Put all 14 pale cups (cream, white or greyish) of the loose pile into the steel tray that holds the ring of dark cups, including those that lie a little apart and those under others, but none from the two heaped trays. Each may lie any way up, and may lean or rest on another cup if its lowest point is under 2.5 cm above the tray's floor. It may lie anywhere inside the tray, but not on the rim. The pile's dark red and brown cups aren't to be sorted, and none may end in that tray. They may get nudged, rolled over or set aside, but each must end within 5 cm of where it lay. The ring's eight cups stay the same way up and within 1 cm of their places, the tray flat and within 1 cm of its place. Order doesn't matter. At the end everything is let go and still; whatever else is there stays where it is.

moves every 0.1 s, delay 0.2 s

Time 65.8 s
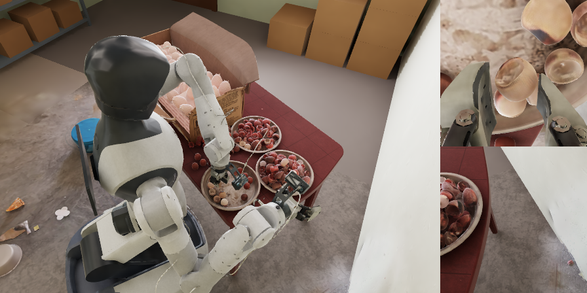C549 R574707381576526559561503420126e483754331 L500770432500600499436499423036e474660490

Le500494494
L501500502
hold
hold
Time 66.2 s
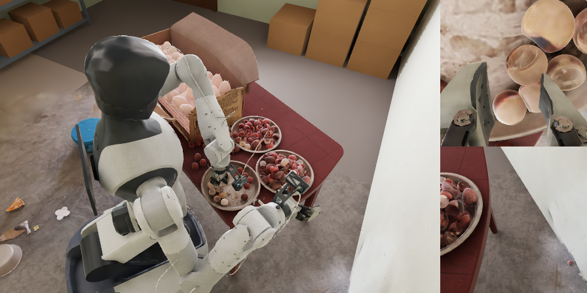C549 R574707381576526559561503420126e483754331 L500771433499600499436499423033e475660489

L500491501
L500481503
L501470520504497497500
L501464536507494495500
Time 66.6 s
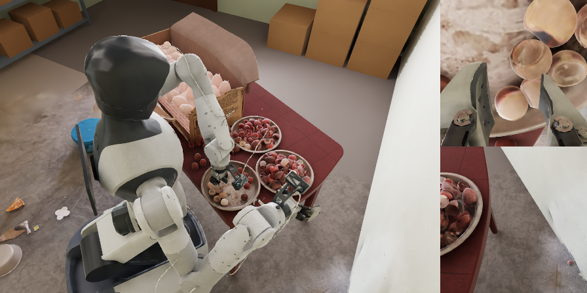C549 R574707381576526559561503420126e483754331 L500768433499600500436499423033e473657490

L501475552512490492500
L501489562516486490500
L498498563518485491500
L499500560518485490500
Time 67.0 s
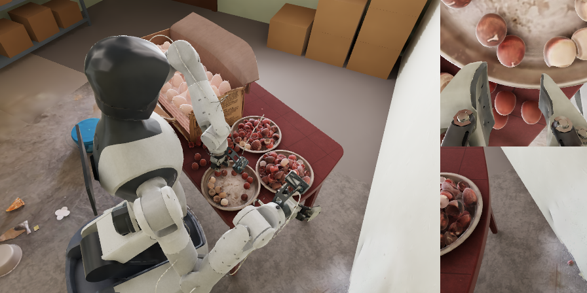C549 R574707381576526559561503420126e483754331 L501758453509598517449519416033e467648495

L499502543515487491500
L498503528513489493500
L498503512507495497500
L498502503e501497492
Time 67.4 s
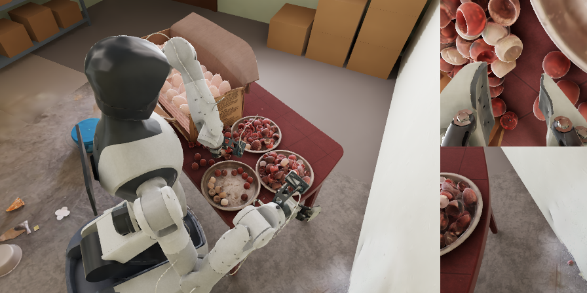C549 R574707381576526559561503420126e483754331 L501758472516590541471544415033e465645494

Le500496494
hold
hold
hold
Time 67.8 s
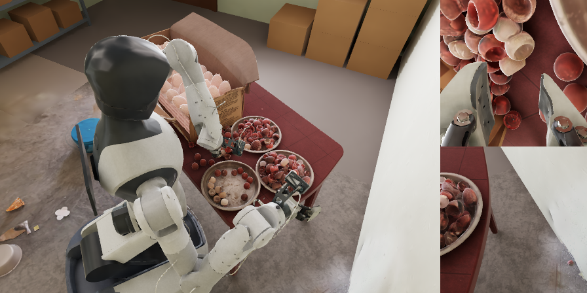C549 R574707381576526559561503420126e483754331 L501759473515589543471545416033e466645492

hold
L497507504
L494513508
L492519511
L493521512e505506498
L494520512e505504494
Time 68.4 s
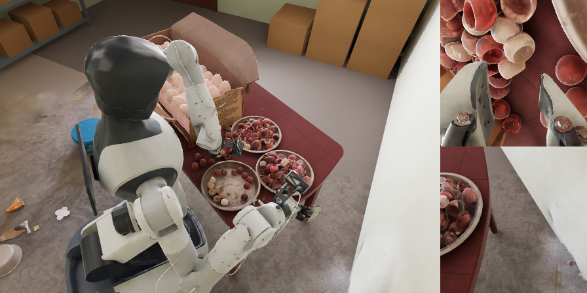C549 R574707381576526559561503420126e483754331 L499763475516589542471545416033e467647492

L497517512
L499516509
L501514507
L502511506e504501490
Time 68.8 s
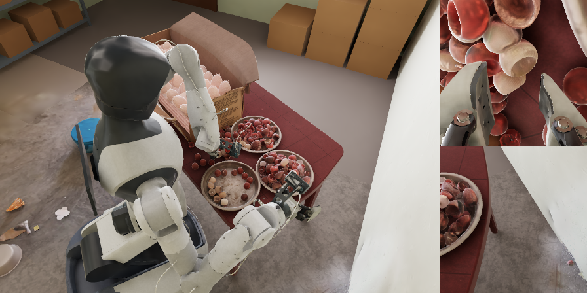C549 R574707381576526559561503420126e483754331 L498770479515589543471545416033e469649491

L502509505e504499486
L503504505
L503503503
L501503501500500500476
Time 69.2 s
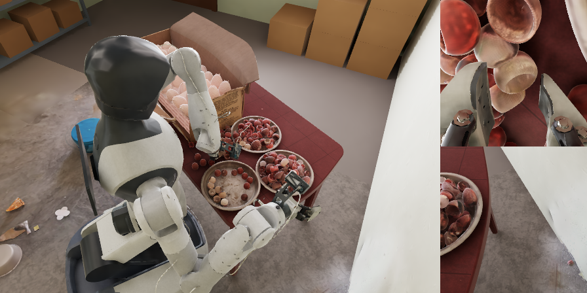C549 R574707381576526559561503420126e483754331 L498774481515589543471545416033e470650489

L500503500500500500476e501496488
L499503498499500500484e501496488
L499503498499501500484
L499503498499501501484
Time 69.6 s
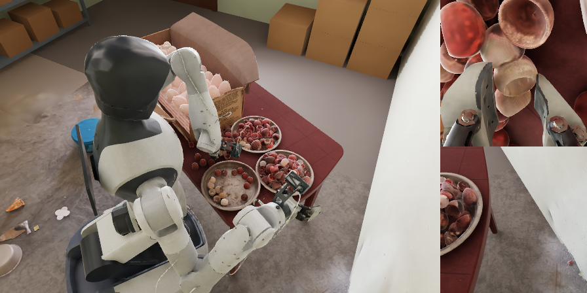C549 R574707381576526559561503420126e483754331 L499774482516589544473547416026e470649487

L499503498
L499503498
L499503498
L499503498
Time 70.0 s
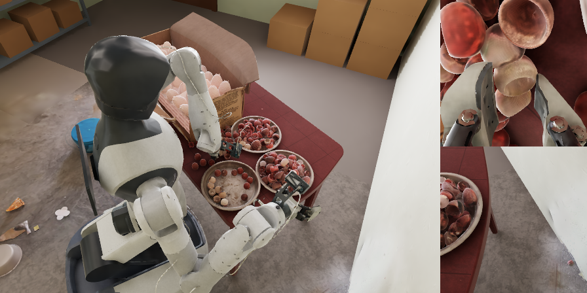C549 R574707381576526559561503420126e483754331 L499774482516589544472546416026e470648486

L499503498
L499503498
L499503498
L499503498
L499503498
L499503498
L498497495
L496490492
L494475485
L494463481e481468483
L497466483e480469481
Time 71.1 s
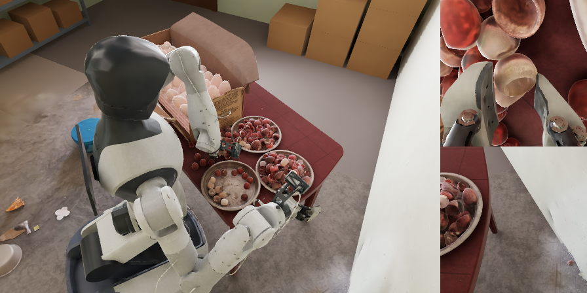C549 R574707381576526559561503420126e483754331 L497769479514589543471545416026e468645484

L500473488
L499486494
L500495497
hold
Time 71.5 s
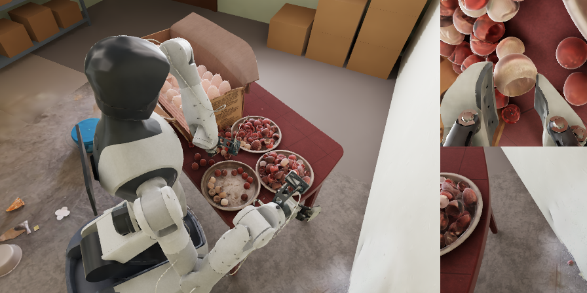C549 R574707381576526559561503420126e483754331 L496759474516589543471546416026e462636480

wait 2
L502498491497507503490
L503496482494515506490
L508494465492521507490
L510495451491524509490
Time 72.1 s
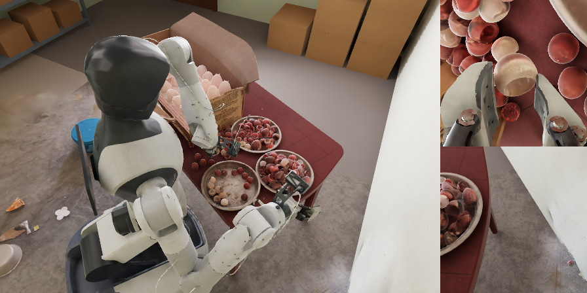C549 R574707381576526559561503420126e483754331 L496758470515592537460540418026e461635479

L513500444489527510490
L513504444489528510490
L509514456489526510490
L507523467489525510490e522528508
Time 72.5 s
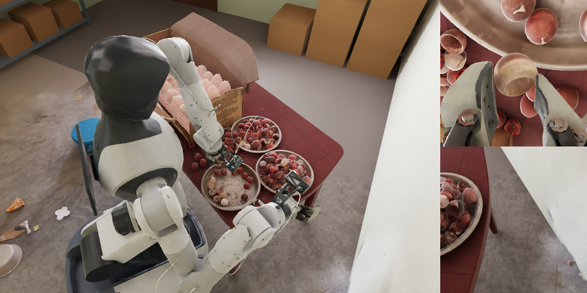C549 R574707381576526559561503420126e483754331 L500758449511598517426520436026e463637478

L504527482491522509490e521529513
L501526491492518509490
L501519498495509505514
L502513501498502501507
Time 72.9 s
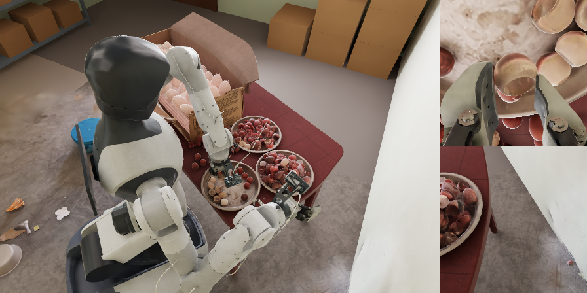C549 R574707381576526559561503420126e483754331 L502767439500600501407501464026e469645479

L500506500
L500503500
hold
hold
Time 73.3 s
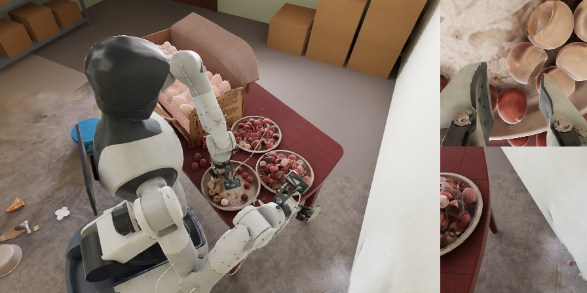C549 R574707381576526559561503420126e483754331 L502770439499600500406499466033e471648480

hold
L500491502
L499482503
L494471518504505498500
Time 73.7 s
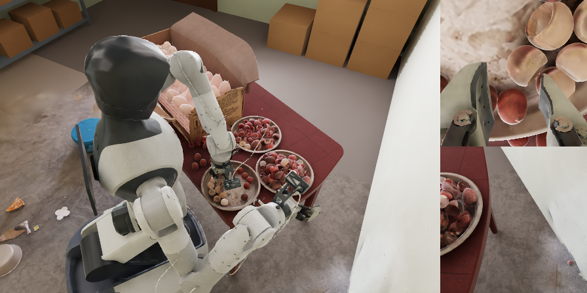C549 R574707381576526559561503420126e483754331 L502769440499600500406499466033e469646481

L487465532508510496500
L480475547513517493500
L475489556516522492500e473476513
L472498557518523493500e479483509
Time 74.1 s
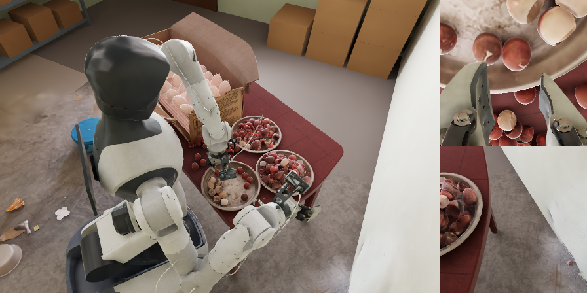C549 R574707381576526559561503420126e483754331 L498758452507599510402509481033e462637484

L474501553518523492500
L479503539516520493500
L483503526514517495500
L492502513508510497500
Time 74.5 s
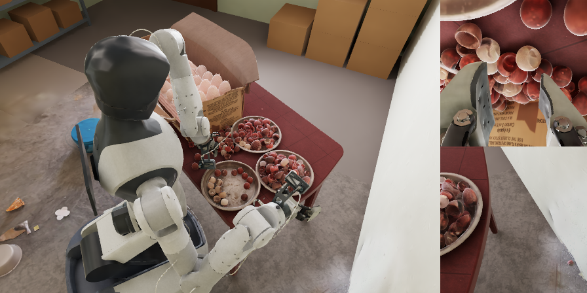C549 R574707381576526559561503420126e483754331 L490758472526592529404521518033e455631485

L495501505502502500500
hold
hold
hold
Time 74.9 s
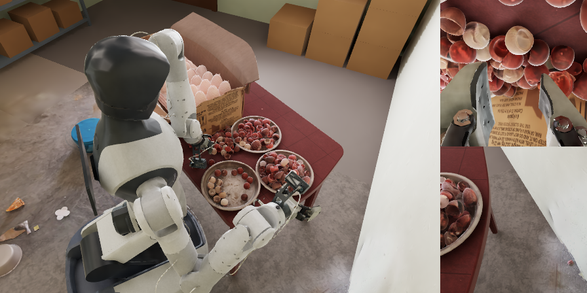C549 R574707381576526559561503420126e483754331 L488758475531589533406522527033e456630481

hold
L503506506
L506512512
L508518515
L508521516
L507521514
L506519512
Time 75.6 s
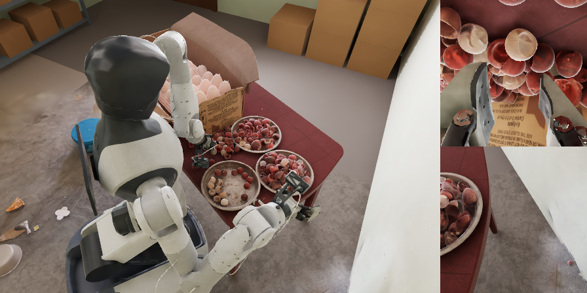C549 R574707381576526559561503420126e483754331 L491764480531589532407523528033e459634482

L506517508
L505515506
L504513504
L503511504
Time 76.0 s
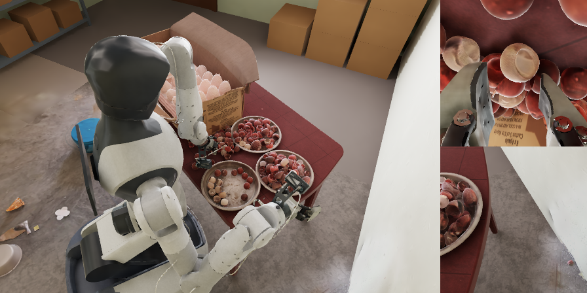C549 R574707381576526559561503420126e483754331 L493771484531589533406522527033e464639483

L503507502
L502504501
L501502500e502504505
Le501503505
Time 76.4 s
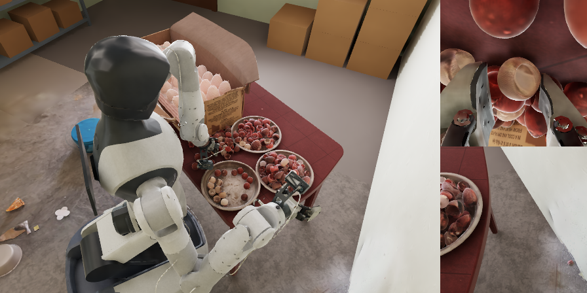C549 R574707381576526559561503420126e483754331 L494774485531589533406522527033e466642483

hold
hold
hold
L501500499500500500476
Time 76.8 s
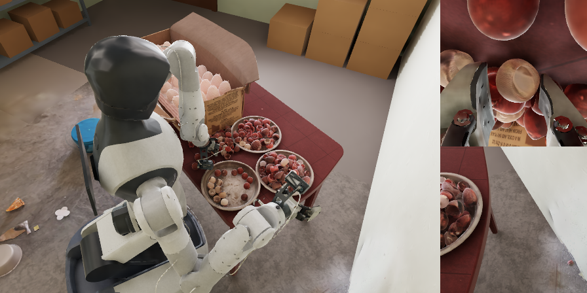C549 R574707381576526559561503420126e483754331 L494774485531589533406522527033e467643484

L500499499500500500476
L500499500500500500482
L500499500500500500482
L500499500500500500482
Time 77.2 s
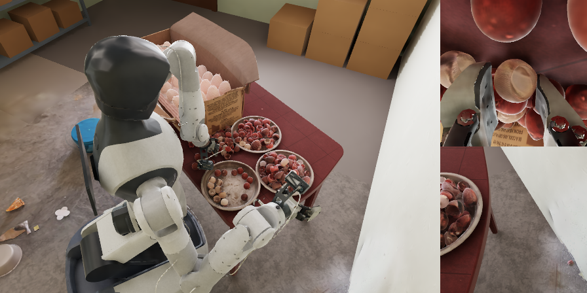C549 R574707381576526559561503420126e483754331 L495774485531589533406522527028e466642484

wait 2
L497494498
L495488495
L492474490
L488463486
L491466487
L493474490
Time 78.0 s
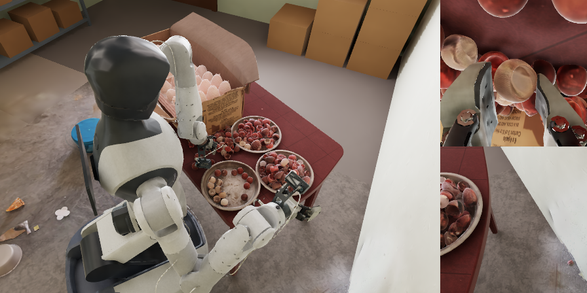C549 R574707381576526559561503420126e483754331 L490765482530590533406521527028e461636484

L497486495
L500495498e497499505
Le501502505
hold
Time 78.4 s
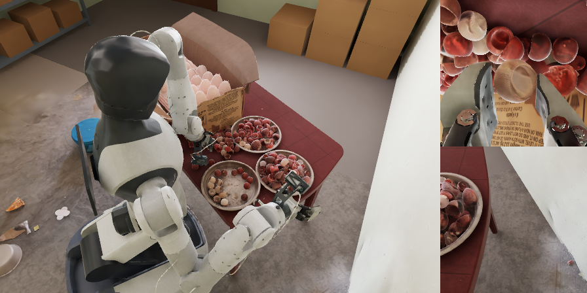C549 R574707381576526559561503420126e483754331 L489758480531589533406522527028e454630484

hold
hold
L504499489497493501490
L509497478494486502490
L523495456490481501490
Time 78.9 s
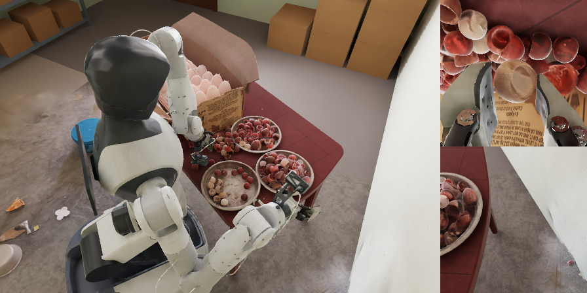C549 R574707381576526559561503420126e483754331 L488758478528590533405521522028e455631485

L529494440489478501490
L534497431487477501490
L534501430486475502490e530531489
L534502431486473502490e531536489
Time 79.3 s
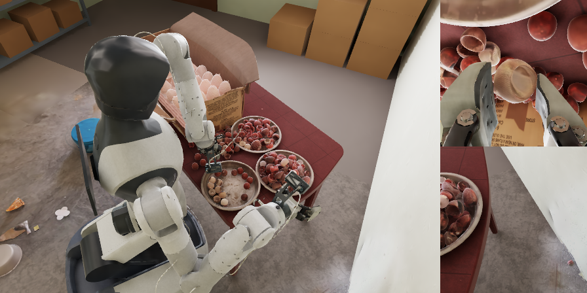C549 R574707381576526559561503420126e483754331 L497757457515595526402518488028e461637482

L532502430486473502490
L528509439487475502490
L525517449488476502490
L515525470490480503490e518539499
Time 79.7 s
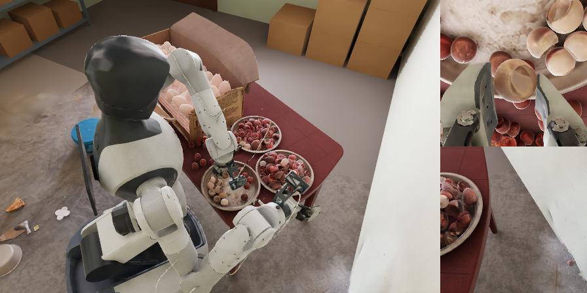C549 R574707381576526559561503420126e483754331 L509758430504599511415509448028e472650477

L508530484492484502490e514535507
L501525494495490502514
L499517499499497501505
L501508500
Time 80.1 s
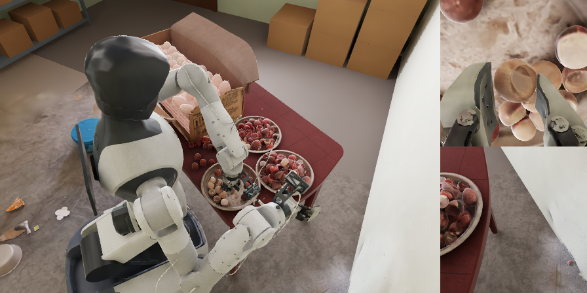C549 R574707381576526559561503420126e483754331 L513769422500600500429500430030e477661475

L501503500
hold
hold
hold
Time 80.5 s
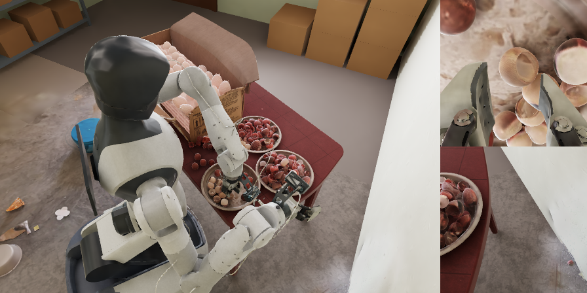C549 R574707381576526559561503420126e483754331 L513771421499600500429500430033e478663475

hold
L501491502
L500481503
L496465514499500499500
L492455525498501499500
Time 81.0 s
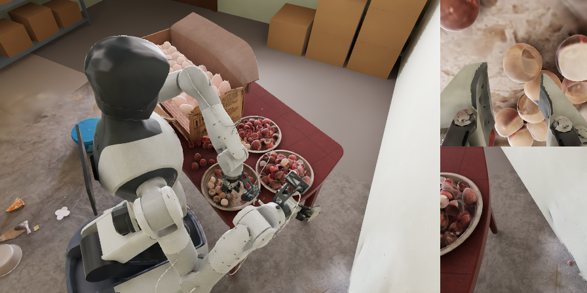C549 R574707381576526559561503420126e483754331 L513767422500600500429500429033e476660479

L488459540495502496517
L484467549492503493517
L480472556490504492531
L480474556488505491523
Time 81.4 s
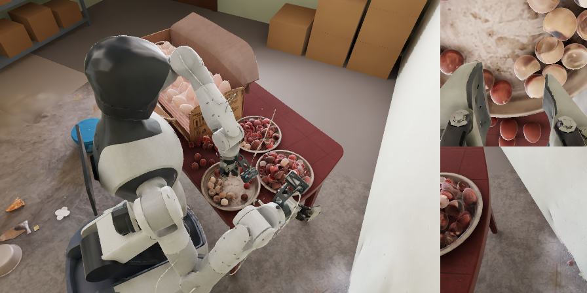C549 R574707381576526559561503420126e483754331 L509752437506600493427500431047e465650496

L480475556487505490535
L480475555487504490525
L481476552487504491534
L483477548487504491523e420533545
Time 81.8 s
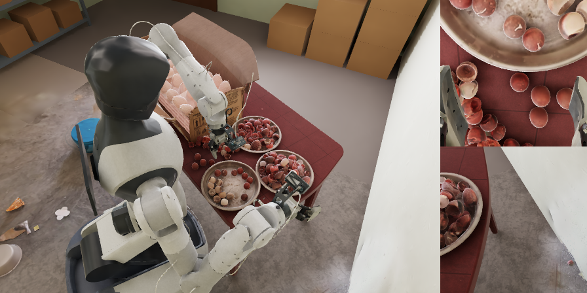C549 R574707381576526559561503420126e483754331 L502741461519595474421499438090e440647522

L488483535489502492526e438534531
L492489522491501493515
L496495509495501496508
L499498502
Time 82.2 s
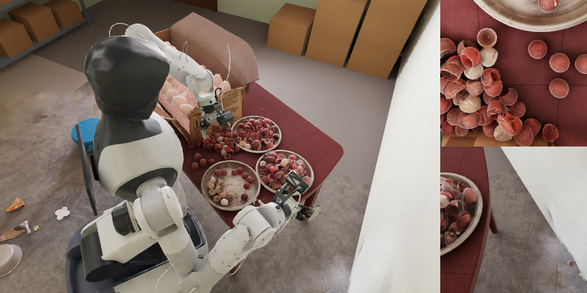C549 R574707381576526559561503420126e483754331 L497734476528587459418500443124e416656536

hold
hold
L502501506
L505503513
L511507526
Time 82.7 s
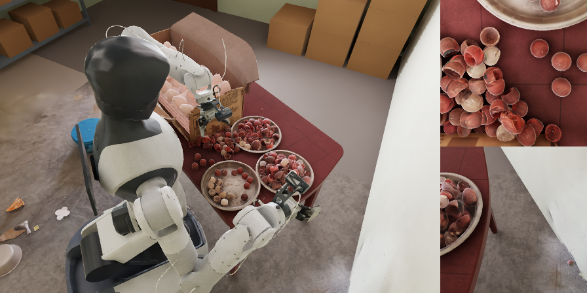C549 R574707381576526559561503420126e483754331 L497734477529586458418500443125e412659538

L514510535
L512509530
L508506521
L504503510
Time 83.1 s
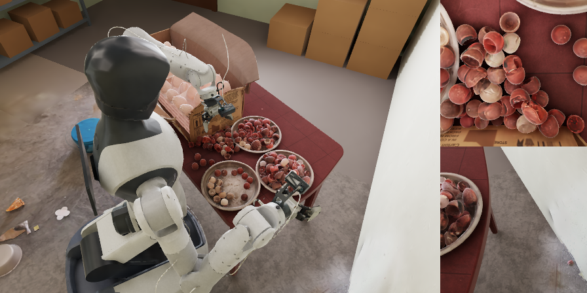C549 R574707381576526559561503420126e483754331 L502737488529586458418500443125e412660538

L502501504
hold
hold
L500506502507495503484
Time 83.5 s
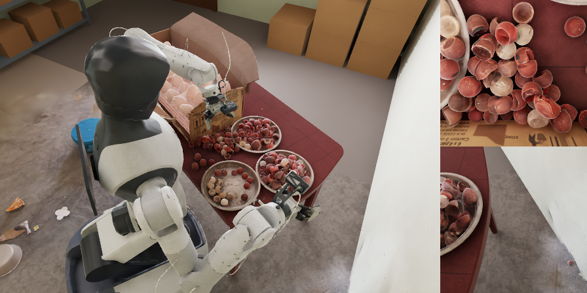C549 R574707381576526559561503420126e483754331 L503738491529586458418500443125e413660538

L500512504515490506484
L500524506521487509464
L500535510524484511472
L498539509525483512460
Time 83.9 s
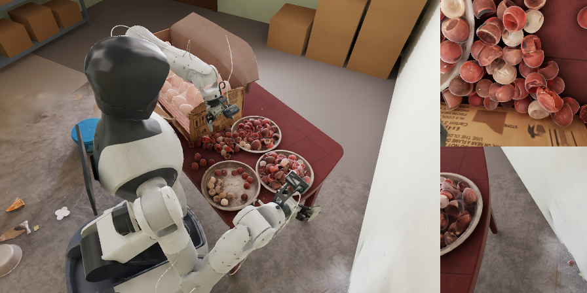C549 R574707381576526559561503420126e483754331 L504743494528594480427507432099e421656534

L498538509525483512471
L499527507522486511466
L500517504518488509479
L502507501510494504489
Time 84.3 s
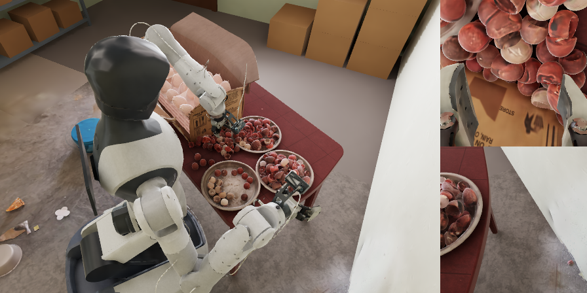C549 R574707381576526559561503420126e483754331 L503757498511597519444522420051e442651525

L501502499
L500500500
hold
L497505503
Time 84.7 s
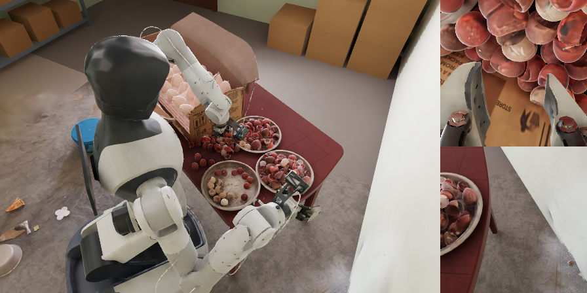C549 R574707381576526559561503420126e483754331 L504759498507596528447527420041e451651519

L494511507
L491517510
L491519511
L493519509
L496518507
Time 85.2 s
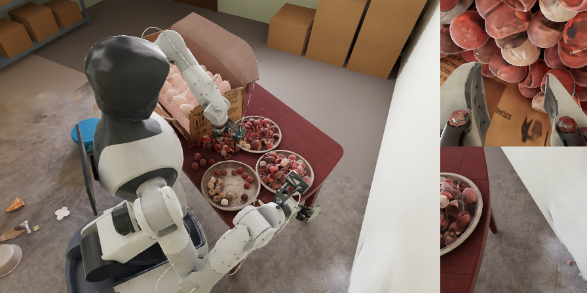C549 R574707381576526559561503420126e483754331 L502764502507596528447528420041e451653520

L498515506
L500513505
L500511504
L500509503
